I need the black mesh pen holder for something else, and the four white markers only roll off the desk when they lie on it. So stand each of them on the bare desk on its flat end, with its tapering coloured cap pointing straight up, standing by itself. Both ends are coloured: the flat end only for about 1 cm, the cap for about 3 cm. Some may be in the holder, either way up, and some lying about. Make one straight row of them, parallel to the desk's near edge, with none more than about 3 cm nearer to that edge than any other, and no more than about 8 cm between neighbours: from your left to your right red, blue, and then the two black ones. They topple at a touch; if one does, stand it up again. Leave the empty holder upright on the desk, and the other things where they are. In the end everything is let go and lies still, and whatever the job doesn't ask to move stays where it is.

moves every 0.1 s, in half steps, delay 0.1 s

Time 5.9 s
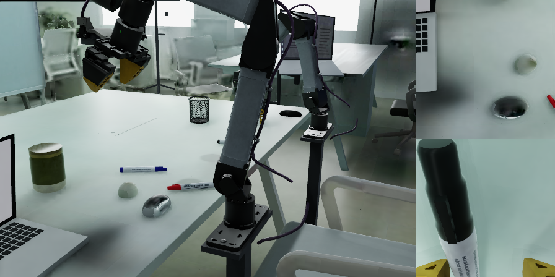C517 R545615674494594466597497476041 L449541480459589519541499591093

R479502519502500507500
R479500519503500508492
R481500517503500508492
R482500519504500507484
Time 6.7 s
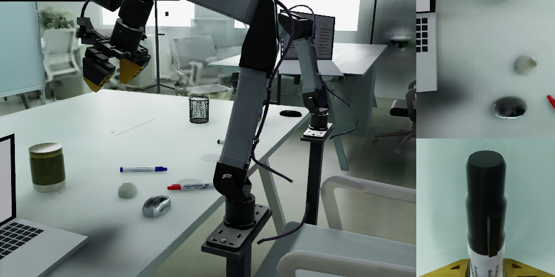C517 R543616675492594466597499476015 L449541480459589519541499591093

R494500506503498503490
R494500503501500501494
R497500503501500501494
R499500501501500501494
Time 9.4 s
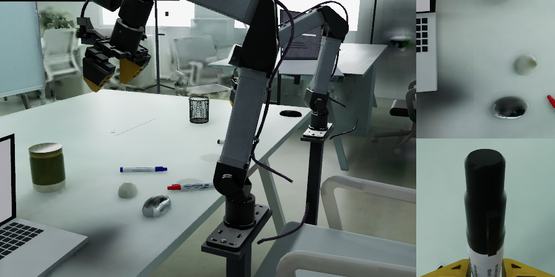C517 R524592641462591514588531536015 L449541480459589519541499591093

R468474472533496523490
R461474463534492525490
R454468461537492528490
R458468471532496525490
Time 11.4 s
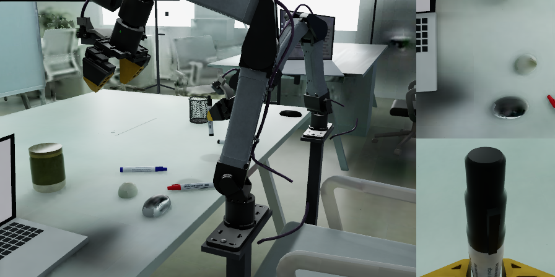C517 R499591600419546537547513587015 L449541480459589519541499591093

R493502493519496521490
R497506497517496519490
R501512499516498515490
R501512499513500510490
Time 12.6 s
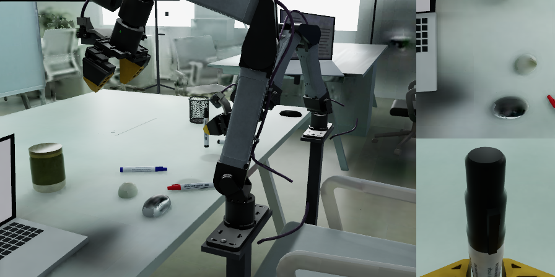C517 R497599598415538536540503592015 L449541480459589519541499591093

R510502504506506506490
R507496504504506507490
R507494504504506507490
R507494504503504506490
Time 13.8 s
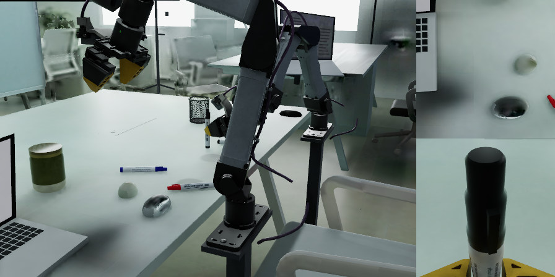C517 R498600598415535539542500591015 L449541480459589519541499591093

hold
R500502500499500499532
R500502500500500500532
R500502500500500500523
hold
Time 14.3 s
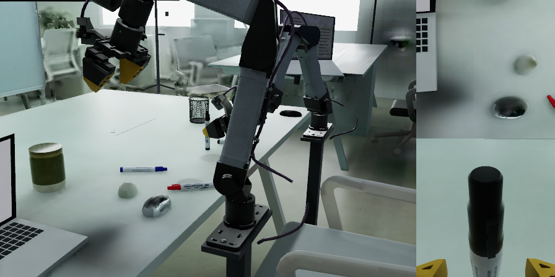C517 R498600598415535539542500591045 L448541480459589519541499591093

hold
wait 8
R508496497500498500500 L517520514501498501460
R518490493499494501500 L536538529501494504460
R522484488497492500500 L550550537502492507465
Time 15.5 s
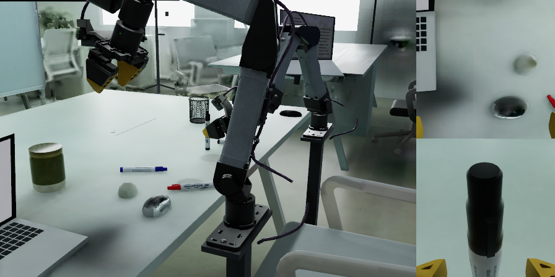C517 R499601599415535539541500591045 L450544481461590520541498591065

R531470480494490503500 L550538540503486514486
R533450471492486506500 L539530535503480520492
R540440470489484509500 L533534535505478518500
R529444475489488509500 L516522521505478515500
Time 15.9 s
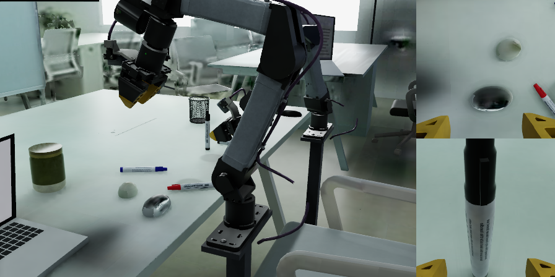C517 R504601597414536535537497593045 L461554489461590520543499590041

R531452482490494502495 L510524524505476515500
R535458489489496495495 L510526532503476517500
R548460493490498487500 L522540543503478517500
R540464496491498489500 L513524529505478515500
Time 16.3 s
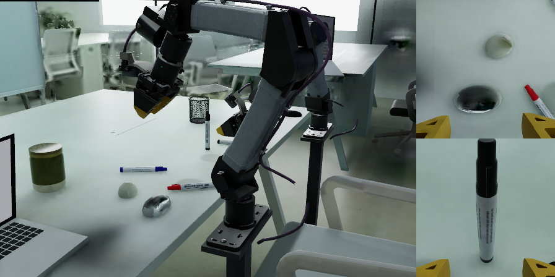C517 R509597594412537531533501594041 L467562496458589518540500592041

R548472502493498485500 L503522528506474517500
R555478506493498479500 L499522538507474518500
R568474507490498476500 L507536551507476518500
R554474505488498480500 L501528540506480514500
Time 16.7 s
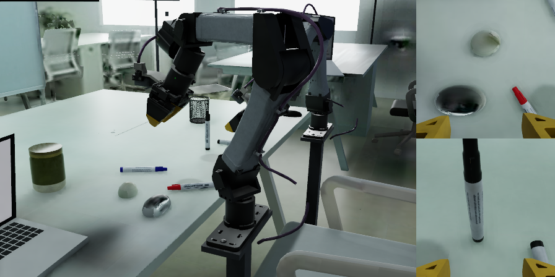C517 R516595595415543530533500594041 L471568503454587516536501593041

R561476512490498476500 L491530541506476514500
R572482517488500472500 L487530551506476514500
R588480521488498466500 L491540564505478515500
R572478517490500473500 L491532550503482514500
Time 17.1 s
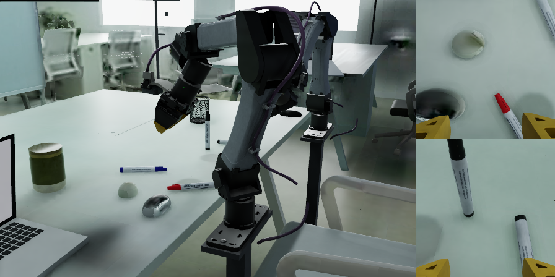C517 R525593596419552527533501595041 L473575511451586515531501595041

R577482524491500472500 L484526548505480515500
R584488528492500468500 L480524556506480517500
R597484532489500465500 L481532568505480515500
R581484531491500469500 L483522555506484514500
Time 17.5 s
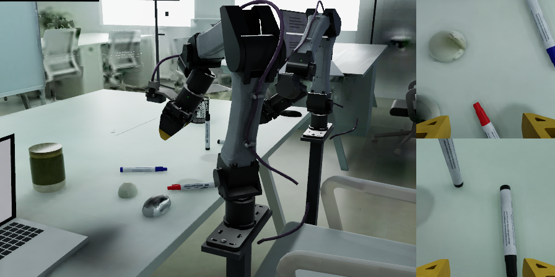C517 R536592598425562524532502595041 L474582520449585511527503596041

R556490529495502476500 L477512561509482517500
R534498525500502483500 L474504573512484520500
R524498518501502487500 L475512584510484518500
R520494514501500490500 L477506567509486517500
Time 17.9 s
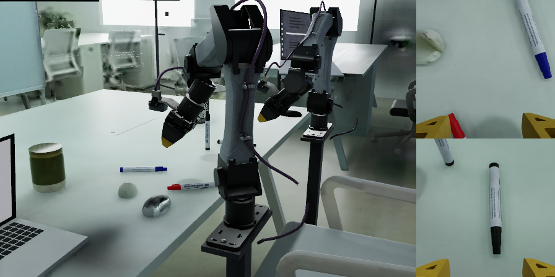C517 R542591600431569522532503595041 L473589529446584509522504597041

R519492512501500493500 L478500557509486517500
R516492512501500493500 L477494550509486517500
R513492510 L480496550507488515500
R509492506 L482498541506490514500
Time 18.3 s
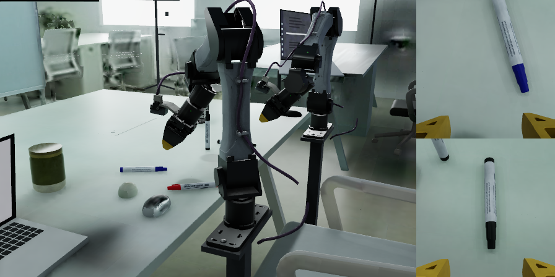C517 R544591601432570522533501595041 L472593537444582508518503598041

R504494504 L484496534504492513500
R501496499 L484492529503492514500
R499494496 L484490529502492513500
R497494494 L486492526502492513500
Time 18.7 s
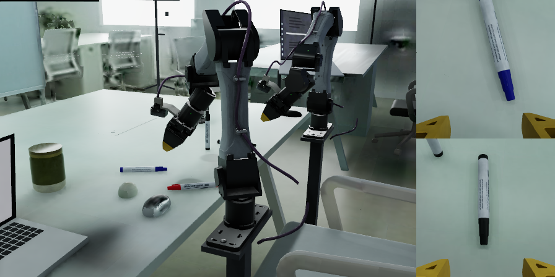C517 R545591602434571523533500594041 L472596542442581508516502599041

R497494494 L486492523502492513500
R496496496 L486494520500494511500
R497498497 L486492517500494511500
R497498497 L486488514502494510500
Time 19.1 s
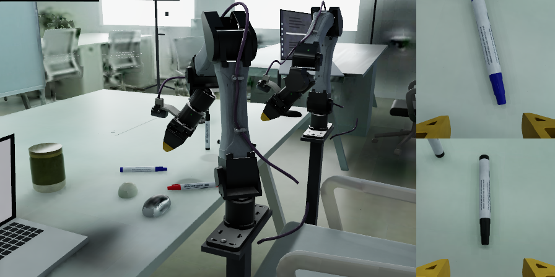C517 R545590602434571523533500594041 L471597544442581507515502599041

R497498497 L487486510502494510500
R497498497 L489484509502496510500
L489486509500496511500
L489486509500496511500
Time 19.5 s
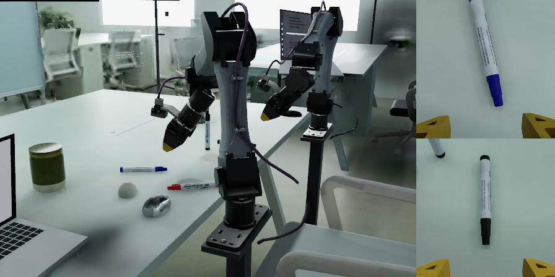C517 R545590602434571523533500594041 L471597545441581507514501599041

L492488506500496508500
L494494500500498506500
L496498496
L499500496
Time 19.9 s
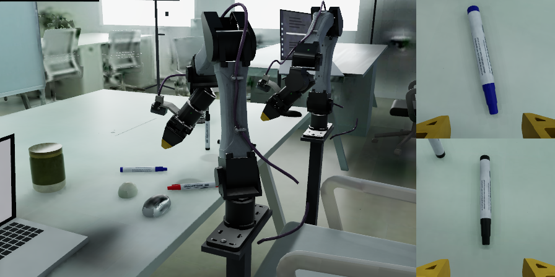C517 R545590602434571523533500594041 L470595546438578507513501599041

hold
hold
hold
hold
hold
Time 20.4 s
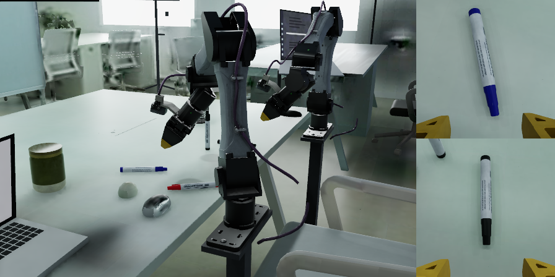C517 R545590602433571523533501594041 L469595546437578507513501599041

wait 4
L470504502500494503500
L441506507502488507500
L422506511504486510500
L417524514506484514500
L425536520509484517500
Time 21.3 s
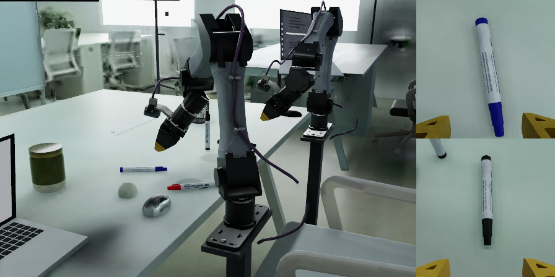C517 R544590601433571522533501594041 L463598546436577503507502600041

L441542524510488515500
L456548519509488514500
L468544510509488514500
L477542503506488511500
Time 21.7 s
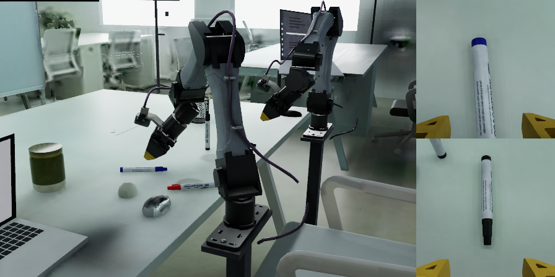C517 R544590601433571522533501594041 L456604548431573502502498600041

L484536496503490508500
L487532496500492506500
L490530496499494504500
L491530494496494501500
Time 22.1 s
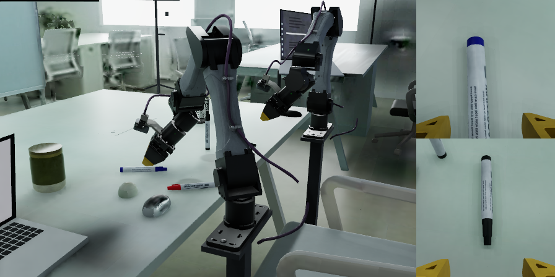C517 R544590601433571522533501594041 L454609549429570502499497600041

L493532493494496500500
L493524493
L493520496
L493522496497496500500
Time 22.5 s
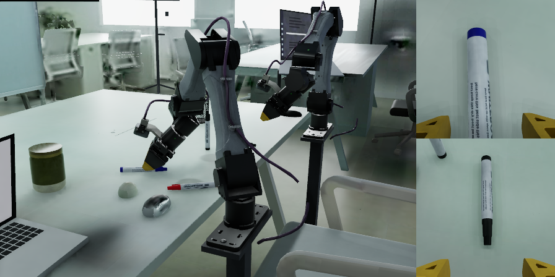C517 R544590601433571522533501594041 L454612549429571500499499600041

L494526494494496500500
L494524494494496500500
L493514496
L491506497499496501492
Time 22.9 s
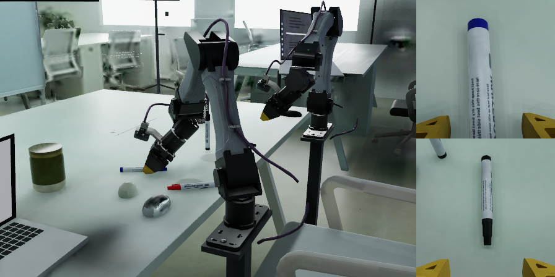C517 R544590601433571522533501594041 L454614548430571499499501600041

L491504497500496503492
L493504499500496503484
L493504499500496503484
L493504499500496503484
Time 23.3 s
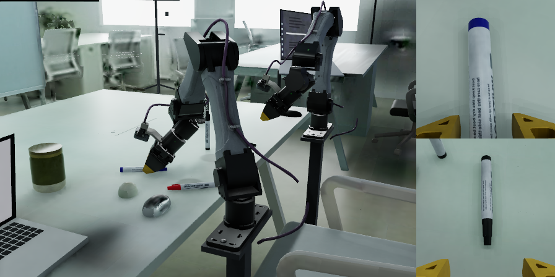C517 R544590601433571522533501594041 L454615548430571498498501600024

L494502500500498500487
L496500501500498500489
L496500501500500500490
L496500501500500500494
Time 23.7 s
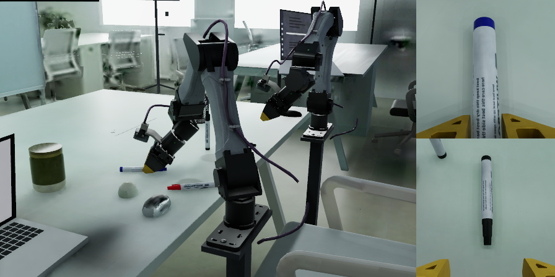C517 R544590601433571522533501594041 L454615548429570497497501600015

L499500499500500500494
L500500500500500500494
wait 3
L501486501503500500490
L501470501508500500490
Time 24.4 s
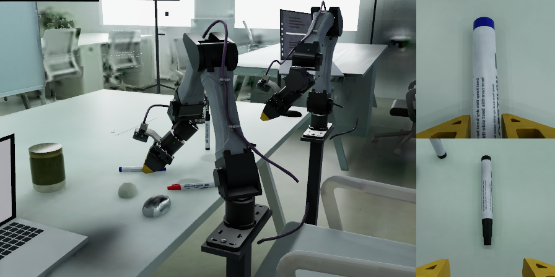C517 R544590601433571522533501594041 L453615548429570497497501600015

L504450504512496484490
L510430507518494470490
L520410517522490457490
L534402519525490451490
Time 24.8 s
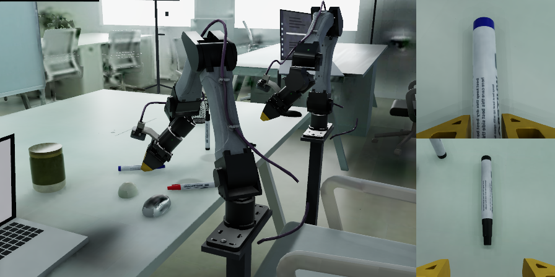C517 R544590601433571522533501594041 L452612549433575498494497600015

L554412522522490446490
L568428516519492440490
L577440513514490436490
L579448513514490436490
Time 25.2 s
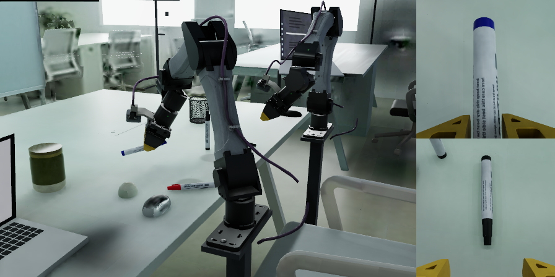C517 R544590601433571522533501594041 L455600557450586506487486598015

L582456515513490435490
L588472515510490432490
L591484515509490431490
L592490517507490429490
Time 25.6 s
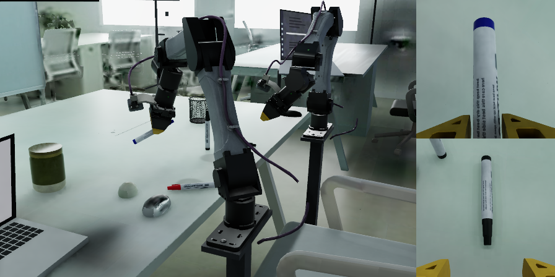C517 R544590601433571522533501594041 L462590564471594515477478595015

L592488520507490429490
L592482525510490429490
L594480527511490430490
L597480527511490430490
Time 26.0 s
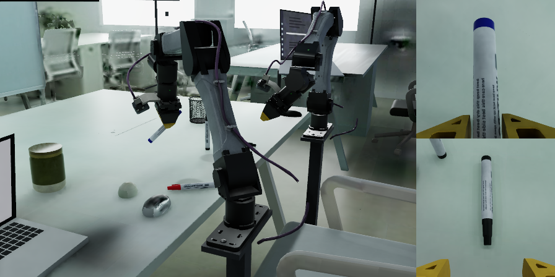C517 R544590601433571522533501594041 L470588570495597522467478592015

L597480529513490429490
L595480534513490429490
L595486536513492429490
L593492539516492429490
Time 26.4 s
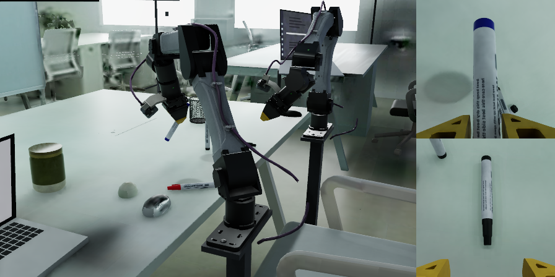C517 R544590601433571522533501594041 L479586577519594530456481588015

L587508537516492429490
L581518537520490430490
L564520526515494445490
L548524519513496452490
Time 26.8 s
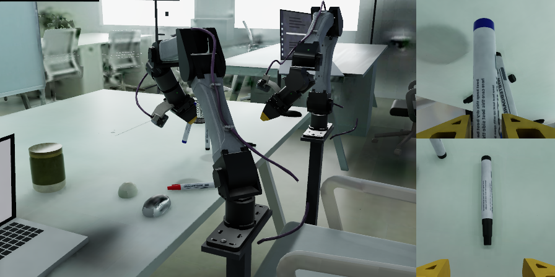C517 R544590601433571522533501594041 L488589581540584537447489584015

L534516519515496459490
L528514511513498463490
L526518505507500470490
L524516504504502476490
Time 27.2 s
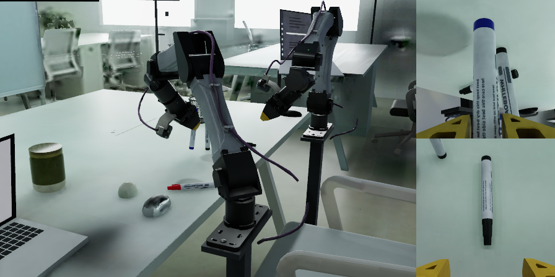C517 R544590601433571522533501594041 L490594583549577541442492581015

L527516501501502479490
L527516498501504479490
L527510495500504480490
L527512495498504479490
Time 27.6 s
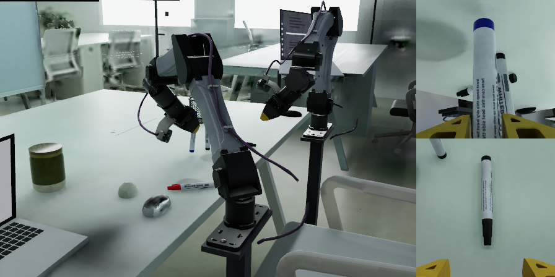C517 R544590601433571522533501594041 L490596584550576542442494581015

L527514495497504480490
L527514495497504480490
L527506495500504480490
L525500497500502483490
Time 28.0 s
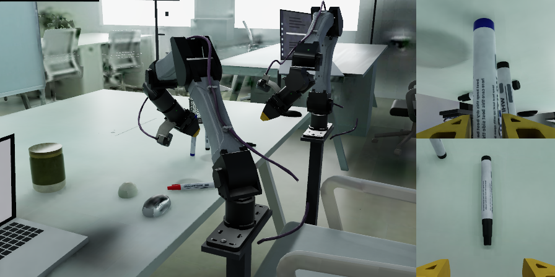C517 R544590601433571522533501594041 L490599584551576541442496581015

L525500497500502483490
L524500495500502483490
L524500495500504483490
L524500495501504484490
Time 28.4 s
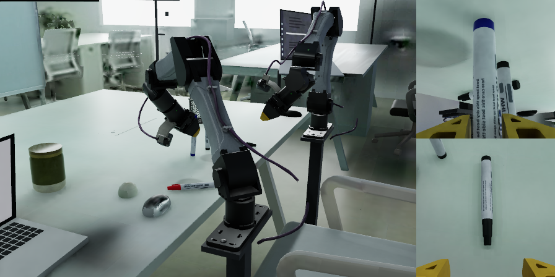C517 R544590601433571522533501594041 L490599584552575541442496581015

L523500494500504486490
L518500495500502489490
L515500495500502492490
L511500497
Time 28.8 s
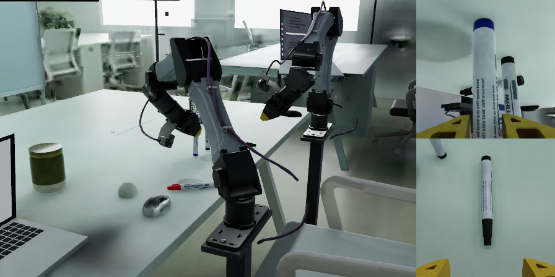C517 R544590601433571522533501594041 L492599584556572541442499582015

L506500497
hold
hold
hold
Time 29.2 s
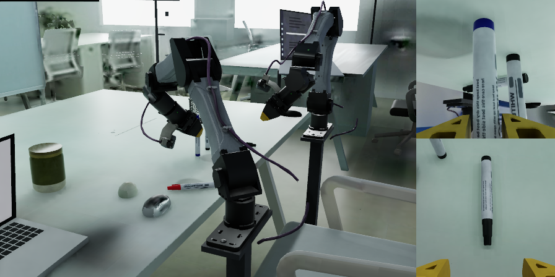C517 R544590601433571522533501594041 L493599584558571541442500582015

hold
L499500499499500501531
L499500499499500501531
L499500499499500501523
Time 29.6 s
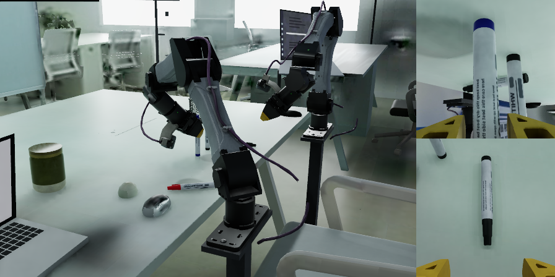C517 R544590601433571522533501594041 L493599584558571541442500582033

hold
hold
hold
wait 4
R472504495 L493490496501498501500
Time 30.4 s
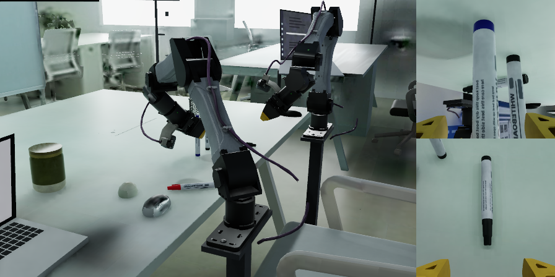C517 R544590601433571522533501594041 L493599584557571541442500582044

R440506490499500501500 L489482492
R423508484 L486476489503496503500
R413514480497496503500 L477462483506494503500
R410518475494492503500 L470446476507492504500
